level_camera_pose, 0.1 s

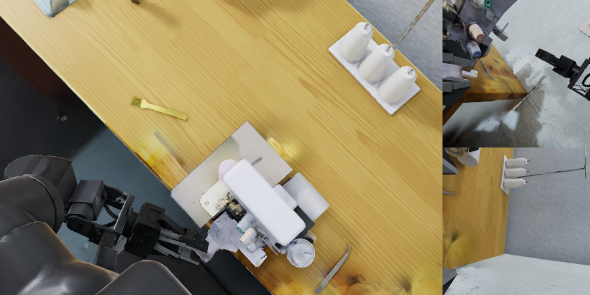R 228 884 -123, 60 28 75, 78 -2 -62, 107. L -44 955 24, 90 24 -36, -42 70 -59, 23. Camera 1053, 0 98 22, 100 0 0
R557721219560528575578498438107 L489739256590524464458570441023

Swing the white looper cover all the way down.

L487742255592521466462574445022
